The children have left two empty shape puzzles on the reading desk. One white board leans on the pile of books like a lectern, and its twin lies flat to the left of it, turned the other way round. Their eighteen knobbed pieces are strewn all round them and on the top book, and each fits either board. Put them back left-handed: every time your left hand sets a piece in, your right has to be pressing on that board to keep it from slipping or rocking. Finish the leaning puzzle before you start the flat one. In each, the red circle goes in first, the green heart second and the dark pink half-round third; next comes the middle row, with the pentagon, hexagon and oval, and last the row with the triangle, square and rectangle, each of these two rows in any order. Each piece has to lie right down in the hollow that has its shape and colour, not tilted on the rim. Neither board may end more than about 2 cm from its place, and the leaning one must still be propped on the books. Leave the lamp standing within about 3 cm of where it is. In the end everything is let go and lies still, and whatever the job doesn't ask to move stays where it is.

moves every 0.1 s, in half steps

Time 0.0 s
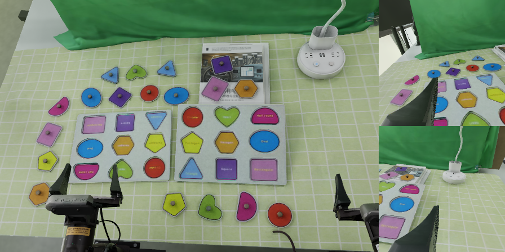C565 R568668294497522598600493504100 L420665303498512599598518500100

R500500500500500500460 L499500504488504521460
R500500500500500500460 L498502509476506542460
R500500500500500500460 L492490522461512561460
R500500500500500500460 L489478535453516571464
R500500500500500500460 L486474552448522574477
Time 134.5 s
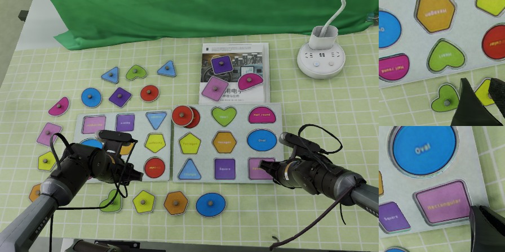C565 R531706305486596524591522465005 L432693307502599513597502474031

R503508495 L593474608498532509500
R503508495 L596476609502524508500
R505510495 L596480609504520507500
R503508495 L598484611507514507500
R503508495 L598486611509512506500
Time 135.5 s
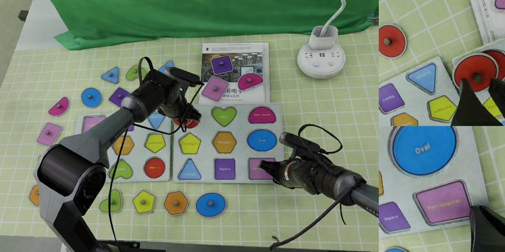C565 R531706305486596524591522465005 L466694347502598519589507455031

R505508495 L511500514
R505508495 L508490509
R503508495 L508488509
R503508495 L508488509
R503510495 L506490507
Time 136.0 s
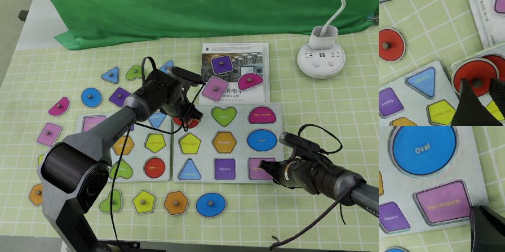C565 R531706305486596524591522465005 L467694348502598520589508455031

R505508495 L505492503
R505508495 L502496502
R503510495
R503510495
R503508495
R503508495 L494512493498500500495
R505508495 L491528486498500500495
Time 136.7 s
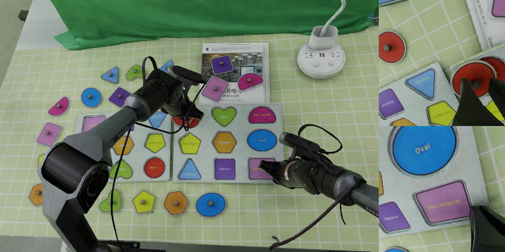C565 R531706305486596524591522465005 L468694348502598521589508455029

R505510495 L491532487496500501493
R503508495 L492530491498500500493
R503508495 L493518497498500500493
R505508495 L493516497498500502493
R505508495 L493514495496500503493
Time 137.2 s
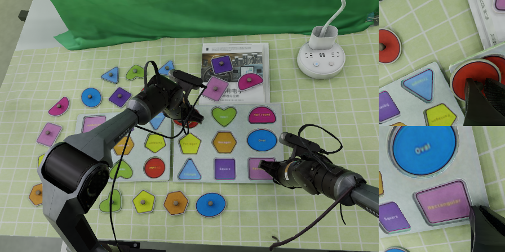C565 R531706305486596524591522465005 L468697348503598522588508454017

R503508495 L491514496496498503493
R503510495 L493512495496498501494
R505510495 L493512495496498501495
R503508495 L495500497498498500495
R503508495 L498488498500500500495
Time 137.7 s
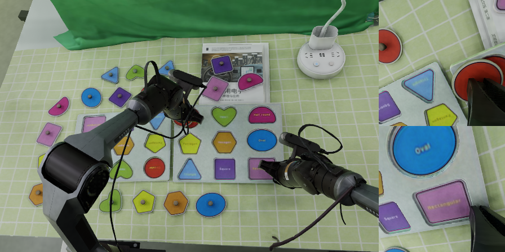C565 R531706305486596524591522465005 L468697348502598522588508454012

R505510495 L497470496500500500506
R505508495 L496454491
R503508495 L517452505512518500500
R503510495 L538456519526536497500
R503510495 L543486510524538497500
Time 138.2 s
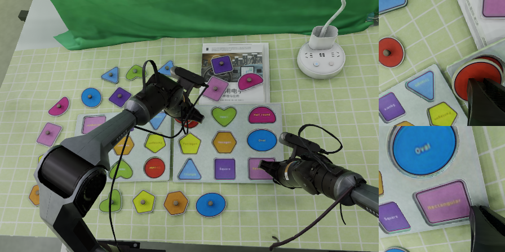C565 R531706305486596524591522465005 L470693348505596526584510447012

R505508495 L534510495514530499500
R505508495 L518512488506516501500
R503508495 L511502494504508501500
R503510495 L506494499504506499500
R505510495 L504492501
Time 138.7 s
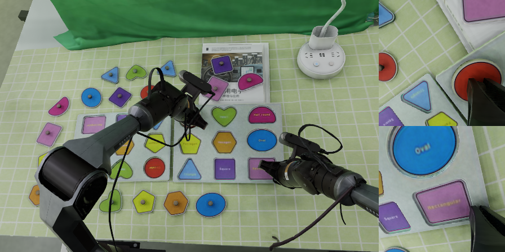C565 R531706305486596524591522465005 L472695347507595529579513440012

R503508495 L504492499
R503508495 L504492499
R505508495 L504492499
R503508495 L504492499
R503508495 L504494499
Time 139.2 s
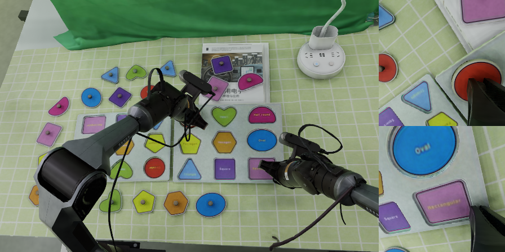C565 R531706305486596524591522465005 L473694347507595530579513439012

R505510495 L502496500
R505510495
R503508495
R505508495
R503508495
R503510495 L500510502
R503508495 L501518504
R503508495 L501524504
R503508495 L500526502
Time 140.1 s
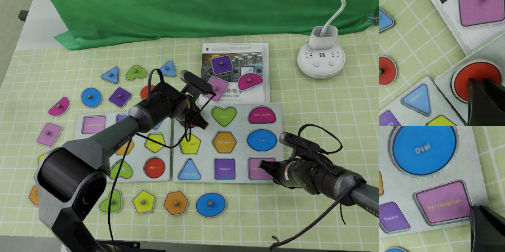C565 R531706305486596524591522465005 L474695348509595531578513439012

R505510495 L498524500
R503510495 L496518501
R503508495 L496512501
R503508495 L496510501
R503508495 L494510499
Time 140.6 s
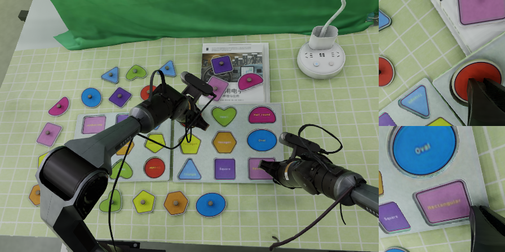C565 R531706305486596524591522465005 L474696347509595531578513439012

R503508495 L494508499
R505508495 L493506495
R503508495 L490506492
R503510495 L487508488
R503508495 L487510486
R503508495 L487510488
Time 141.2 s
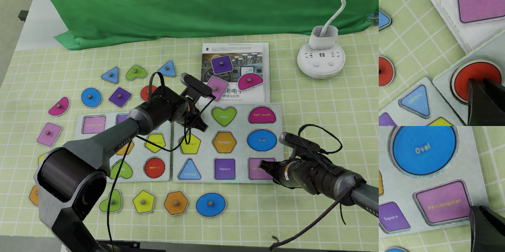C565 R531706305486596524591522465005 L473697347509594532578513438012

R505508495 L490508490
R505508495 L490508490
R503510495 L490508490
R503508495 L490508492
R503508495 L492508491
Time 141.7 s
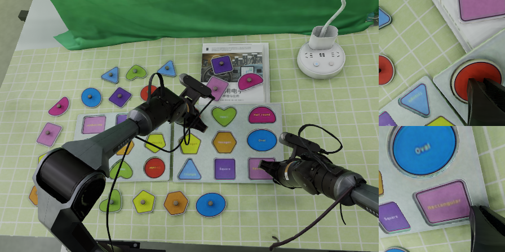C565 R531706305486596524591522465005 L473697347509594532578513439012

R505510495 L493506493
R503508495 L493506495
R503508495 L495506495
R505508495 L500504498
R505508495
R503510495
R505510495
R505512495
R505514495
R507516493
R507516493
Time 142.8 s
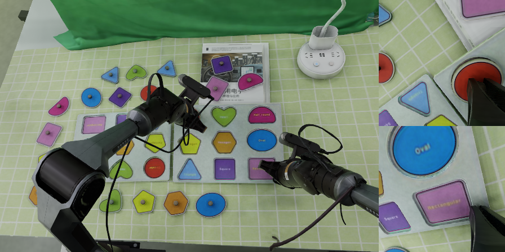C565 R531706305486596524591522465005 L472697346509594532578513439012

R505516495
R507516493
R507516493
R507516493
R507516493
R507516494
R507516493
R505516493 L500500498500500500520
R507516493 L500500498500500500520
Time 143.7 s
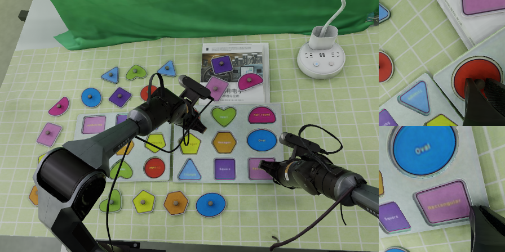C565 R531706305486596524591523465005 L472698346508595530578513439024

R507516493 L502498502502500498513
R507516494 L503496504
R505516493 L503494504
R507516493 L503496504
R507516493 L503496504
R507516493 L502484502
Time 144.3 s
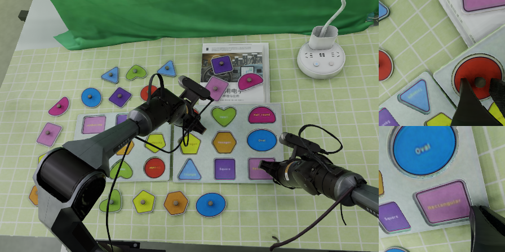C565 R531706305485596524591523465005 L471698345507595530578513439031

R507516493 L502472498
R507516493 L482458489498494498500
R505516493 L462446481494488499500
R507516493 L424452467489478498500
R507516493 L393466454487470498500
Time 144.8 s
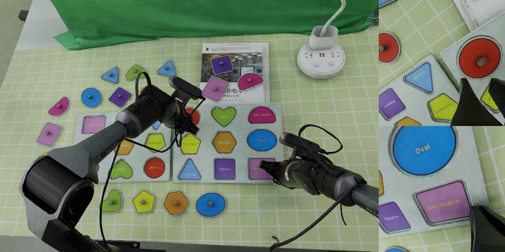C565 R531706305485596524591523465005 L464693340505597525582510444031

R507516493 L375484438484466499500
R507516493 L375494427482464500500
R505516493 L381500416482464500500
R507516493 L388504411482464500500
R507516493 L395508403483462497500
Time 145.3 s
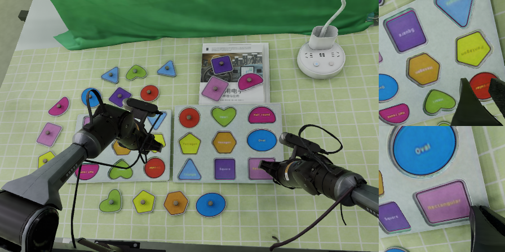C565 R531706305485596524591523465005 L439694323500599512594504466031

R507516493 L400512398483460497500
R507516493 L407516392483458497500
R505516493 L415520391483456497500
R507516493 L427526403491458498500
R505516495 L438528415500460498500
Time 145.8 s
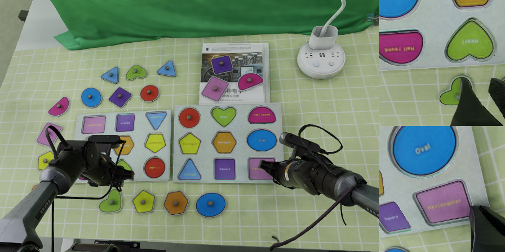C565 R531706305485596524591523465005 L421700299499600498600500495031

R507516493 L461530430502472500500
R507516493 L481530445502484500500
R507516493 L492516473504494501500
R507516493 L495504497506496501500
R507516493 L496496511508498500500
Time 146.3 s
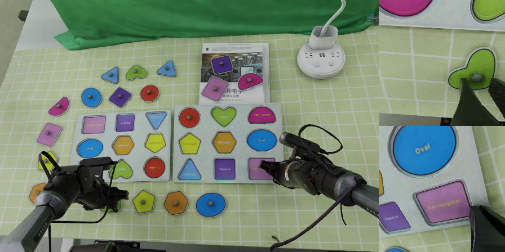C565 R531706305485596525591523465005 L418705288500600496600500504031

R507516493 L497494513508498500500
R507516493 L497494513506498501500
R507516493 L497494513
R507516493 L496494511
R507516493 L498494509
